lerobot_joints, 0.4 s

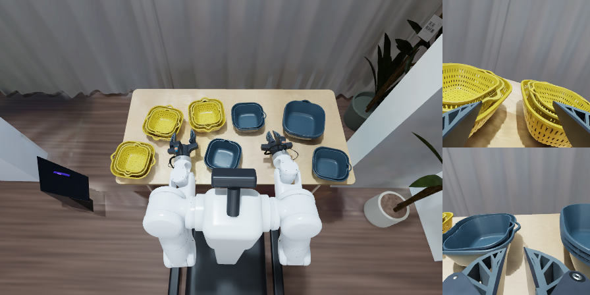R joints -108 -81 94 -113 13 19 8, 478 -211 110, 96 15 -25, 13 -99 -11, 18. L joints 111 -93 -93 -107 -14 2 1, 475 224 111, 99 8 -10, 10 -96 26, 80. Camera -193 31 1240, 46 0 -89, 1 -100 0
{"right_j1.pos": -108.5, "right_j2.pos": -80.9, "right_j3.pos": 93.9, "right_j4.pos": -112.5, "right_j5.pos": 12.9, "right_j6.pos": 19.3, "right_j7.pos": 8.3, "right_grip.pos": 22, "left_j1.pos": 110.8, "left_j2.pos": -93.0, "left_j3.pos": -93.4, "left_j4.pos": -107.1, "left_j5.pos": -13.9, "left_j6.pos": 1.8, "left_j7.pos": 0.8, "left_grip.pos": 100}

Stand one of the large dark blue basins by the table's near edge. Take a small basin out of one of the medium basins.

{"right_j1.pos": -106.4, "right_j2.pos": -64.1, "right_j3.pos": 99.4, "right_j4.pos": -110.7, "right_j5.pos": 14.6, "right_j6.pos": 24.0, "right_j7.pos": 23.0, "right_grip.pos": 22, "left_j1.pos": 115.2, "left_j2.pos": -92.9, "left_j3.pos": -92.7, "left_j4.pos": -117.5, "left_j5.pos": -15.3, "left_j6.pos": 17.4, "left_j7.pos": 2.0, "left_grip.pos": 15}
